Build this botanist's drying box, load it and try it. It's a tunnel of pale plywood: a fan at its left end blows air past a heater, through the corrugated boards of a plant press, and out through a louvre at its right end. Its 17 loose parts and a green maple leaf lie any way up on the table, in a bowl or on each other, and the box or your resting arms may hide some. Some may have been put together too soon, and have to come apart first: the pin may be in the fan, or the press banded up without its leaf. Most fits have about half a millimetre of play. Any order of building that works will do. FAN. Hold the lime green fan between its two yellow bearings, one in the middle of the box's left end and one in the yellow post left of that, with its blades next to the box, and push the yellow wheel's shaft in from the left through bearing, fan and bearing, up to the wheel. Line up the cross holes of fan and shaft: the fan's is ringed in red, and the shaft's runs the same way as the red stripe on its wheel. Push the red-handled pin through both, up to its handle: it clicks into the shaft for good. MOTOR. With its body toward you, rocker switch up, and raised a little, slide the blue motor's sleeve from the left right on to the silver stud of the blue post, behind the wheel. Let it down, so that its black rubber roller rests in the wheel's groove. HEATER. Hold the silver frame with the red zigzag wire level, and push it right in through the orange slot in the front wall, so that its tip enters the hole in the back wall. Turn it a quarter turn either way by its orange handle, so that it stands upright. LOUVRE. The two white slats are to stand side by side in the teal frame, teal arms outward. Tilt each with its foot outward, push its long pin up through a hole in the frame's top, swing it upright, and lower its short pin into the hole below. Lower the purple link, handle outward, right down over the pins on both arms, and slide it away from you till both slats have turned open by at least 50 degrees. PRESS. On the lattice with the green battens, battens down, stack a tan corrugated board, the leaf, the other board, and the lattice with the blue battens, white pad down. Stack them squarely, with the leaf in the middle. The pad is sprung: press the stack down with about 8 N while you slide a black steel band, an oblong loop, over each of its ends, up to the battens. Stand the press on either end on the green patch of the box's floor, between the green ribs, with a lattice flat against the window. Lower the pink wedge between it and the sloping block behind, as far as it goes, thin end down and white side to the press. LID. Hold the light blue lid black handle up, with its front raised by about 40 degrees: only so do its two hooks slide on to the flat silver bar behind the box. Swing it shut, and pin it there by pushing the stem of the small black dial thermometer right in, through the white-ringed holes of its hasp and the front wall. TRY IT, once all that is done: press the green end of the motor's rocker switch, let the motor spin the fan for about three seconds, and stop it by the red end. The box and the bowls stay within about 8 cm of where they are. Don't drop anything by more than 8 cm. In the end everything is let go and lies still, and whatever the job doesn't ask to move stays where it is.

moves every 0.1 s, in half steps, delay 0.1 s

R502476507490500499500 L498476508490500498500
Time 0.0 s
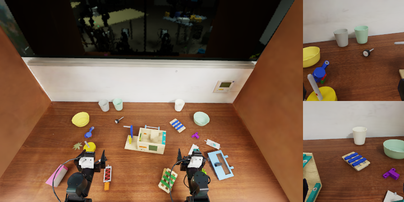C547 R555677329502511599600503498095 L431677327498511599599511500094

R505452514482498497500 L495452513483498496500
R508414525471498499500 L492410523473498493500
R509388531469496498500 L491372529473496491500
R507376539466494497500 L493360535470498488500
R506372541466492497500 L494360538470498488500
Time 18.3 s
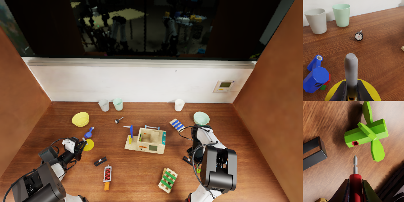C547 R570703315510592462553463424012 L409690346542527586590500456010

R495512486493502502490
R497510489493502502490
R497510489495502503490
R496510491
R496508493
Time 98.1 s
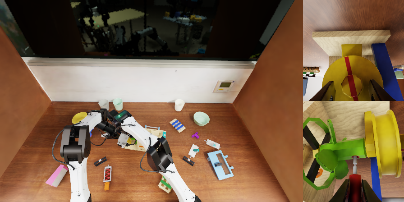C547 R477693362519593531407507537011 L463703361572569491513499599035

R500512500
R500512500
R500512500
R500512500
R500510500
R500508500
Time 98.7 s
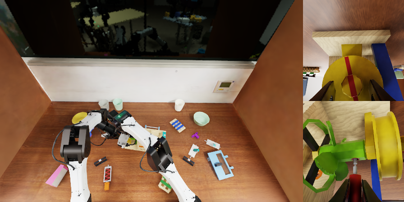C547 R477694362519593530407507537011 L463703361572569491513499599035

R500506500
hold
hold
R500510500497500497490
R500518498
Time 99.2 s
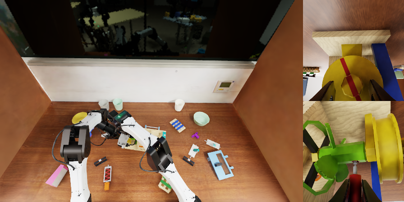C547 R477695361519593530407508537011 L463703361572569491513499599035

R500524500497500495490
R503532497493500494490
R504542493492500492490
R507550489490500489490
R507554487488500489490
R506558485488500489490
R503562482486498488490
R504568483485498486490
R504570483485498486490
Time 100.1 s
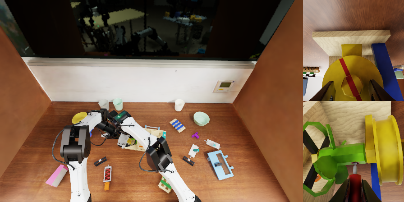C547 R477695361520593530407509536011 L463703361572569491513499599035

R506570485486500488490
R508574484485500486490
R509576482483500485490
R509576482485500486490
R508576484485500488490
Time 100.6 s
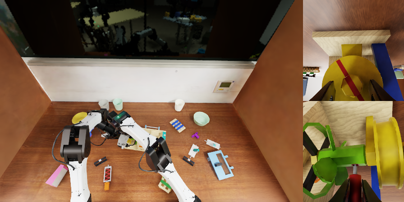C547 R477696361521593530407510536011 L463703361572569491513499599035

R509576482483500485490
R509576482483500487490
R509576482485500488490
R509576482485500488490
R509574482485500488490
R508574484485500488490
R508574484485500488490
R509576482485500488490
R506556485488502491490
R503536488495502497490
R502532490497502497490
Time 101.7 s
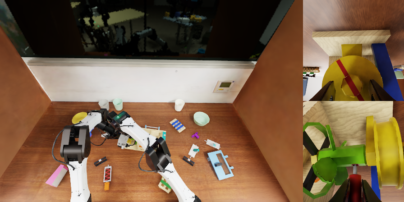C547 R477696361521593530407510536011 L463703361572569491513499599035

R504524491499502498490
R502518492500504498490
R500512492500504498490
R500506494502504500490
R499500496504502501490
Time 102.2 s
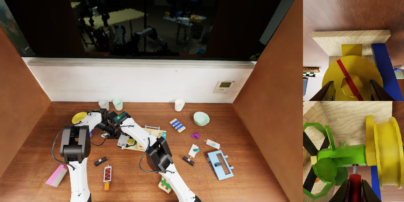C547 R477696361520593531407508536011 L463703361572569491513499599035

R499494496505502503490
R497486495507502504490
R497490495505502503490
R497494497
R497496495
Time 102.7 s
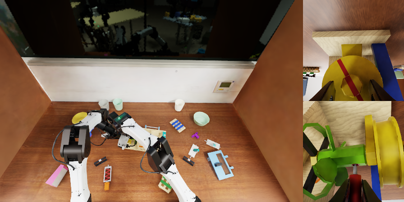C547 R477696361519593533407507536011 L463703361572569491513499599035

R497496495
R497496495
R497496495
R497496495
R497496495
R497496495
R497496495
R497496495
R497496495
R497510489499500498490
R496520483497500497490
R497528481495498495490
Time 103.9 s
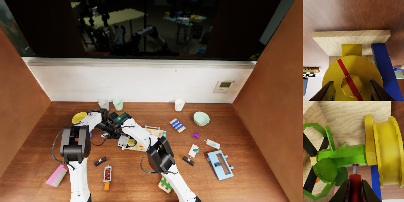C547 R477696361519592533407506536011 L463703361572569491513499599035

R499534479493498494490
R500538477491498494490
R501532480491500496490
R499528479492500498490
R499530479492500498490
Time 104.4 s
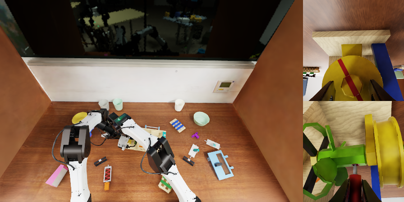C547 R477696361519592535407506536011 L463703361572569491513499599035

R500532477490500498490
R500534477491500496490
R500534477491500496490
R500536477491500496490
R500538477491500496490
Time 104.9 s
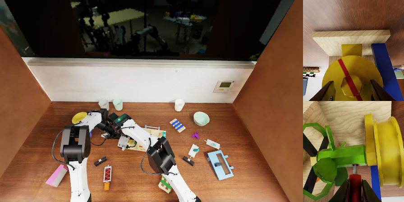C547 R477696361519592535407506536011 L463703361572569491513499599035

R500540475488500497490
R500542475488500497490
R500542475488500497490
R500542475489500495490
R500542475487500495490
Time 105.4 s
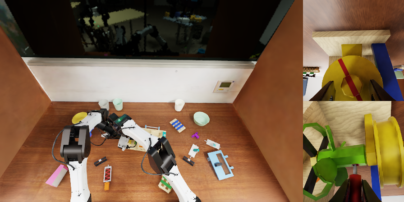C547 R477696361519591536407505536011 L463703361572569491513499599035

R500542475487500495490
R500542477486500497490
R498542477488500497490
R500542475487500495490
R500542475487500495490
R500542477487500495490 L500500500500500500478
R500542477488500497490 L500500500500500500478
R498542477488500497490 L500500500500500500489
R500542475487500495490 L500500500500500500494
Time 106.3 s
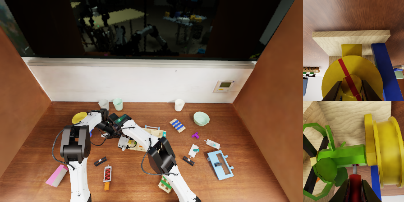C547 R477696361519591536407505536011 L463703361572569491513499599019

R500542475487500495490 L500500500500500500494
R500542477487500495490 L500500500500500500494
R498542477488500497490 L500500500500500500504
R497542479488500497490
R500542475487500495490
R500542475487500495490
R500542477487500495490
R500542477487500495490
R498540477488500497490
R498542477488500497490
R500542477487500495490
R500542475487500495490 L499494496509500498500
R500542477487500495490 L499488489520500495500
R498542477488500497490 L501490488528500495500
R497540479488500497490 L502490486531500493500
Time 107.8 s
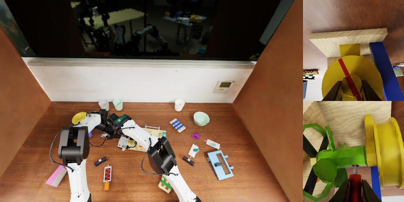C547 R477696360519591536407505535011 L463703361573569499513488598019

R500538477489500495490 L502494492524500496500
R499528481491500496490 L502498499516502496500
R498520483492500498490 L502500500511502497500
R498520483492500498490 L502500500507502496500
R498520483492500498490
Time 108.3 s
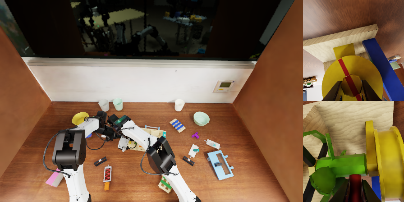C547 R477698360519592535407506535011 L463703361574567507512476596019

R498520483492500498490
R498520483492500498490
R498520483492500498490
R498520483492500498490
R498520483492500498490
R498520483492500498490
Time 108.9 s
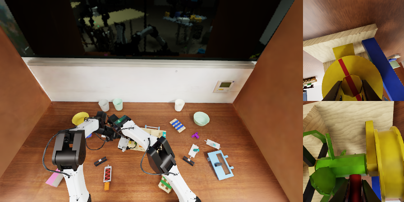C547 R477698360519592535407506535011 L463703361574567508513475596019

R499516487494500499490
R498510491
R499506496498500500490
R498502500
hold
R497502497500500500514 L502500500500500500520
R495502497500500500514 L502500500500500500519
R497502497500500500511 L498502500500500502511
R494496499 L496504499
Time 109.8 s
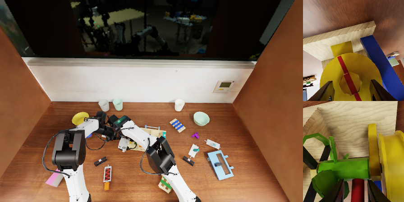C547 R477699360520592534407508535022 L463703361575565508512474596038

R494496499 L496504499
R496496499 L496504499
R496496499 L496504499
R498496501 L496504499
R498496501 L496504499
R498496501 L496502499
R498496501
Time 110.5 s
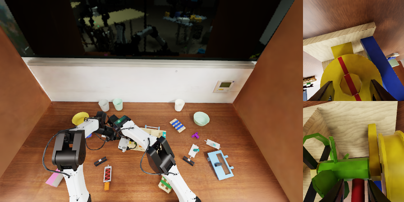C547 R477699360520592534407508535022 L463703361575566508512474596038

R498496501
R498496501
R498496501
R498496501
R498496501
R498496501
R498496501
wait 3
L489478510504500499500
L477456517508498500500
L460452519513500507500
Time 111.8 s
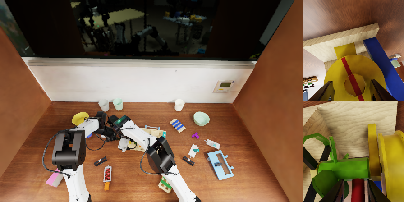C547 R477699360520592534407508535022 L462703360574567507513476596038

L445454523519502513500
R496482493 L444490502519508523506
R492466483 L447524482515514531506
R492444482 L452538477517518537507
R495430480503500503500 L452544477520522542500
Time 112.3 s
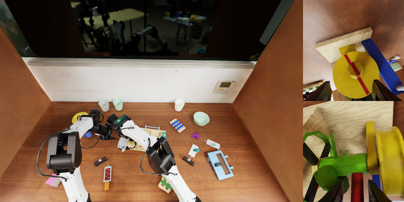C547 R476695358520592533407507536024 L453700358566575509521470593045

R516436502504510501500 L452540486523522545506
R538444522505520497500 L453536492529524547500
R552444540508528500500 L459530492526522544505
R565456552511532499500 L463528491523520539500
R569462553513530499500 L471524493520518534500
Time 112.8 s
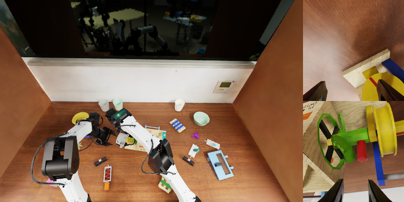C547 R479684360520592533410504544024 L446706356548586515539464584053

R574462548515528500500 L475520494519516532505
R581462539513528499500 L479518495519516532505
R591454534513530499500 L477516494519516532500
R575452523513522499500 L483512496512512524500
R579448522515522500500 L480510497512510526500
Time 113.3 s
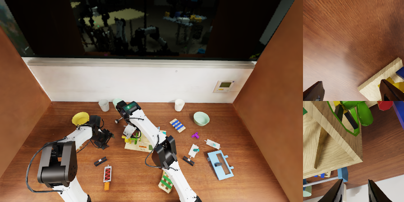C547 R492681369526591533421500561024 L442709354534591522554461575058

R585450524516524500500 L480510499516510527500
R596456527516528500500 L478510496517512529500
R609462526516532500500 L475508494517512531507
R610464520516532500500 L474508495516512533507
R610466516516530500500 L474506495518512534500
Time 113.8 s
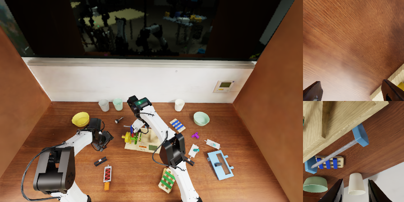C547 R506678375529589535433493574024 L439709353523592531565462566062

R579466506513520497500 L480506497512508526500
R581470500511520497500 L479504495510506525500
R587474500513522497500 L478502498514508526500
R601476501515526500500 L476502496517508531500
R585472499511522497500 L480502497511506523500
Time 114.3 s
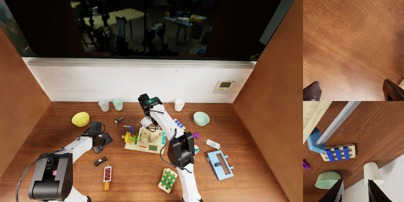C547 R520678379533587536445487583024 L436709352511591540574465558064

R584474493511522497500 L480500497510506525508
R587480489513524497500 L478498498513506528508
R597484486513526497500 L476496496516506533500
R582478486511522497500 L480498497510504525500
R583478482512522495500 L478498496510502527500
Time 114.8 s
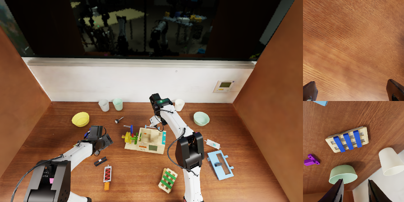C547 R537679380538585535461480590024 L433708351499587550582472551071

R586484479514522495500 L478494496513502530500
R600488474513526497500 L475492494516504533500
R609490468514530495500 L470488494516502535500
R608492464514530495500 L469490494513500536500
R601494460514530495500 L470490494513500538500
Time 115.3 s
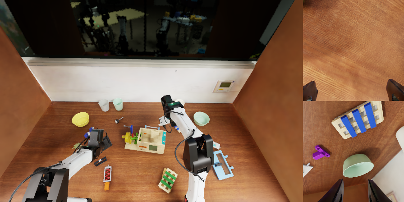C547 R551681378542583536475473593024 L430706351488580559586479546071

R572490467510522494500 L476494496507500529500
R572492463510522494500 L474492495507498531500
R576496460512524495500 L471488499510496532500
R593500450512528495500 L470488496511496536500
R573494459510522494500 L474494495505496528500
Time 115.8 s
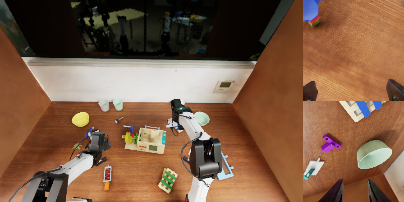C547 R565684374547581534490467594024 L426704350476572566590490543071

R568496453510522494500 L472502495500494531500
R569502449512524495500 L470508496500494533500
R583508441512528493500 L466516495498494539500
R566500451508522494500 L471522491494494531500
R561504447508522494500 L469520494492492531500
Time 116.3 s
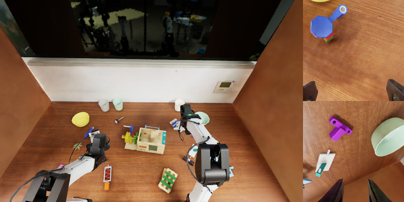C547 R579688367553579531505460592024 L422703351462563568589506544071

R562510444510524492500 L465512501495490534500
R576518431510530492500 L461510507496490538500
R558508445506522491500 L469512498494492530500
R554512444508522492500 L465506509494488530500
R553518439512524493500 L458500526496486530500
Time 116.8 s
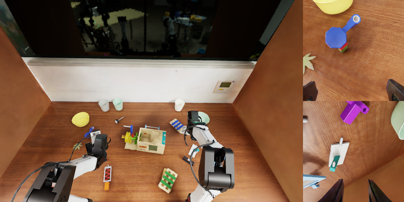C547 R588693361557577529516455588024 L417702353451555568586518547071

R564528426510530492500 L450492543500482533500
R561540425508530492500 L455488546500484531500
R551548430506528491500 L458494537499484529500
R543556430504528493500 L461504525494486525500
R533540444501522494500 L468506519493488519500
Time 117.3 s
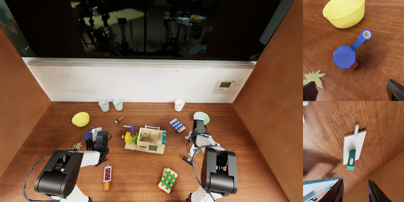C547 R598702352563573526529447579024 L412702359440546565580531552071

R527546449497520495500 L474502520497492512500
R526552455497518495500 L479498524500496506500
R522550454495516495500 L482500522
R523528469497512495500 L489502518
R524504486500508494500 L494504517
